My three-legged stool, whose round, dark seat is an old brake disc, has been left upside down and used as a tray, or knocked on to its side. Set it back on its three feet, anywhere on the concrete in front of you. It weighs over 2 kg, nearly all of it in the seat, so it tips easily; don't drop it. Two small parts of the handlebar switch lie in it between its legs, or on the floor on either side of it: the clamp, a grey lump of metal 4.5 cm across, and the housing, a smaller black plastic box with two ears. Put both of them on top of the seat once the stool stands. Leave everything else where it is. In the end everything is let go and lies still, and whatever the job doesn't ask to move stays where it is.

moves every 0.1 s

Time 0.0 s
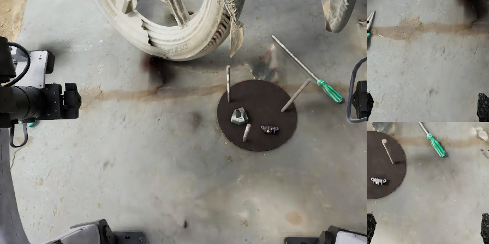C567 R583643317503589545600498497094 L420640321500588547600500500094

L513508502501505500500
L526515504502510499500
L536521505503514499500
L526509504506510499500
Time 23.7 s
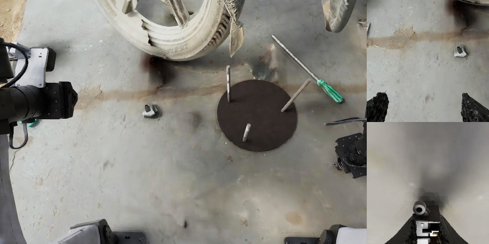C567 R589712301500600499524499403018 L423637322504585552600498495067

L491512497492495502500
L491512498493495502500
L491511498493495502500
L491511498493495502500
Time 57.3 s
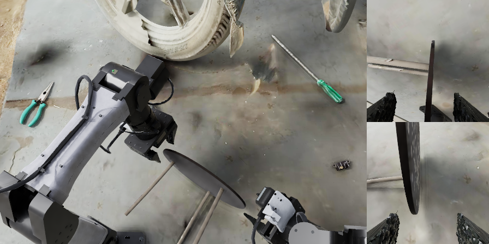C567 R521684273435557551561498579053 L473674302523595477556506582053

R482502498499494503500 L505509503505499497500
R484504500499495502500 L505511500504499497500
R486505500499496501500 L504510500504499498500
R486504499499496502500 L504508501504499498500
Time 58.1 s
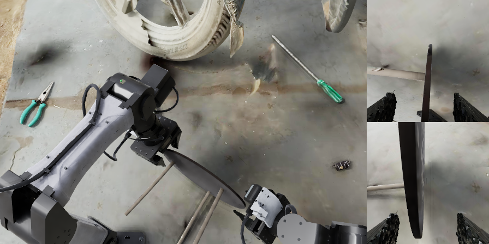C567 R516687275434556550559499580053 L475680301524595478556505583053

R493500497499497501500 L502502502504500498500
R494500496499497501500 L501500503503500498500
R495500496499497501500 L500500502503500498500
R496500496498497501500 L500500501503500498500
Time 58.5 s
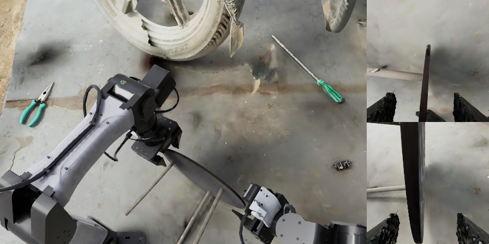C567 R515687276433556550559499580053 L475681301524595479556504583053

R496501496498497501500 L500500501503500498500
R497501496498497500500
R498501497
R499501499
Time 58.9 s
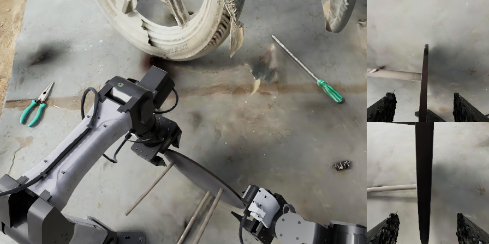C567 R514687275432556547557500582053 L475680301525595481556501583053

hold
hold
R500499500500501500460 L499500500500500500460
R500499500501501500460 L499500500500500500460
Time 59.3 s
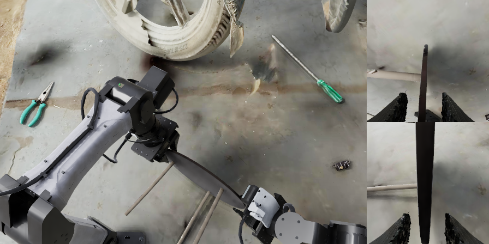C567 R514687274432556547557500582033 L475681302526595482556501583033

R500499500500501501468 L500500500500500500468
R500499501500501501486 L500499500500500500486
hold
hold
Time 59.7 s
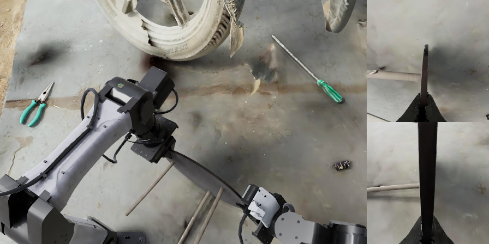C567 R514688275432557547558501582005 L475681301525595481556501583005

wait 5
R500485500 L500486501
R500472500 L500473501
R500455504507500496496 L499456503506500496497
R499439508513500492496 L498440505512500492497
R498437512519499490496 L495438507516499488497
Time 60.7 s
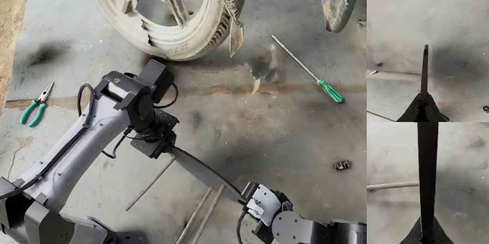C567 R515681276438560551560494580005 L477674303529595486558495581005

R496438514523497489496 L492440506519498486497
R496443516525496489496 L491445508521497485497
R498446518526497487496 L494448511522498483497
R500449521528498485496 L497451515524500482497
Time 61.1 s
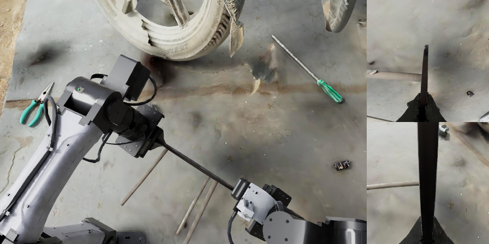C567 R513672279442558557557478579005 L473664304537593499556479580005

R503452522529499483496 L501454517525501480497
R506455523531499481496 L504459518527502479497
R507456524531499480496 L505461519527502478497
R507457524532500480496 L506462521528503477497
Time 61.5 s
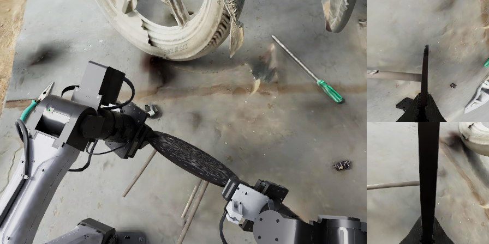C567 R511665283449554567551456574005 L470659307549586517550457575005

R507456526534500479496 L507460524530503477497
R508456527535501479496 L509461526532504476497
R508455527535502479496 L510459528534504476496
R507456527536502480496 L510459531536505476496
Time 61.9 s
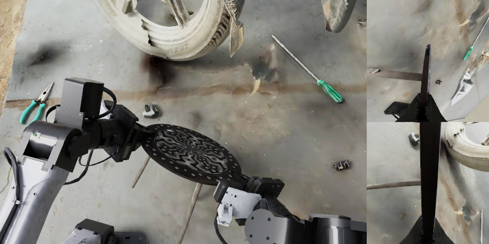C567 R511663288455548576540435565005 L468659309560574531542439567005

R506457528537502481496 L510459532537505476496
R506460528537503481496 L510461533537505476496
R505461527537503482496 L510461533538505476496
R504461526536504483496 L509459532539505477496
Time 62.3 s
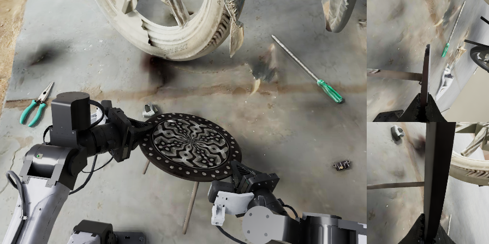C567 R511662294460536584526416548006 L468661314570556544530421554005

R503465525535504484495 L509462532540505478496
R502468522532504485495 L507466529537505480496
R501471520529504486495 L506468526534505481496
R500473517526503488495 L505469522532504483496
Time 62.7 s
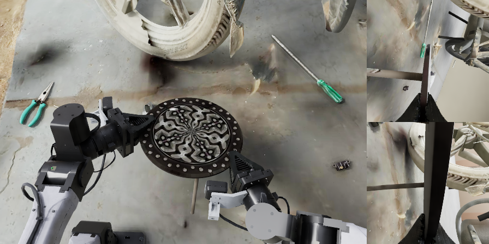C567 R511662299464521591512405527006 L468663320578534553517408534005

R500475515524503489495 L504469520530503484496
R500476513523503490495 L504469518529503485496
R499476512521502491495 L503469517528503486496
R499479510519502493495 L503470514525502488496
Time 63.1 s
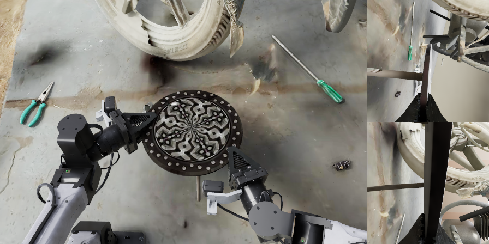C567 R511665303467511594502401513006 L468667324581518556507402521005

R498481507516501495495 L502472511523502490496
R498485504513501497495 L501474508520501492496
R498489503511500499495 L501478506517501493496
R498492503509500500495 L501481504515501495496
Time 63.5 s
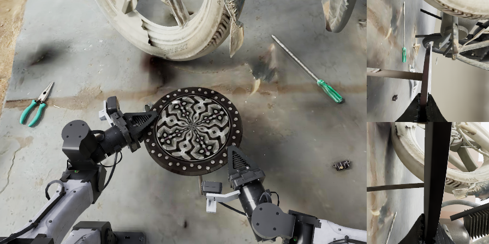C567 R511667304468505594498400505006 L469669326582510557503401513005

R498494502507500501495 L500484503513501496496
R497496501505500501495 L500486503511500496496
R497495501504499501495 L500486502510500497496
R498496502503500501495 L500489502508500497496
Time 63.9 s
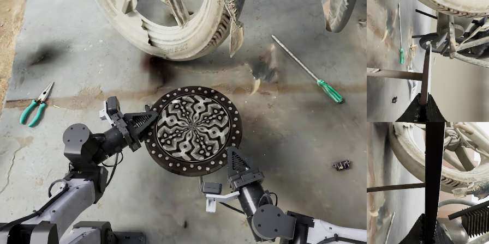C567 R511668304468503595499400502005 L469670326582506557502400508005

R498498502 L500492502507500497496
R497500501 L500495502506500497496
R498501501 L500497501505500497496
R498501501 L500498501504500497496
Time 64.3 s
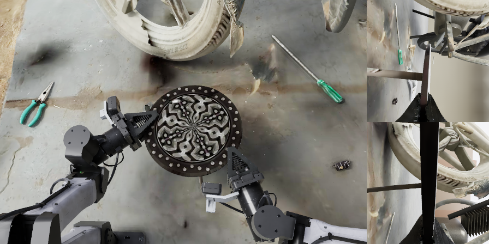C567 R511669304468501595499400501005 L469670326582504557501400504005

R498500501 L500497501503500498496
R498499501 L500497501
R498499501 L500497500
R498499502 L500498500
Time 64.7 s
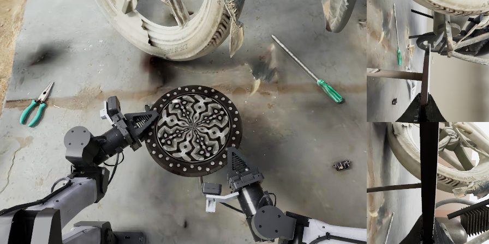C567 R511669304468501595499400500005 L469670326582502557501400503005

R498499502 L500498501
R498499501 L500498500
R498499500 L500497500
R498499501 L499497500
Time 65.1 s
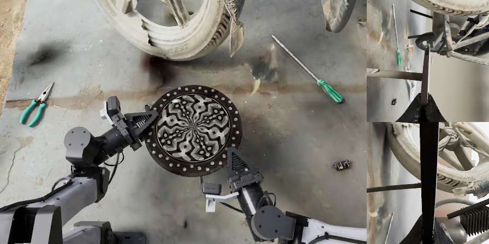C567 R511670304468500595499400500005 L469670326582502557500400502005

R498499501 L499498500
R499499501 L500498500
L500498500
L500497501
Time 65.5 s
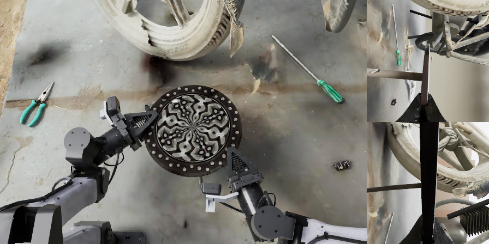C567 R511670304468500595499400500005 L469670326582501557500400502005

L499498501
R499499500500499500540 L500498501500500499540
R499498500500499500540 L500498501500500499540
R499498500500499501532 L500499500502500501532
R499499499500499501508 L500502501502500503508
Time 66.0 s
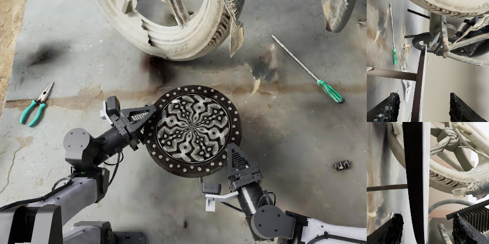C567 R511669304468500595498400500048 L469669326582500557497400504048

L500502501502500503500
L500503500502500503500
L500503501
L500503500
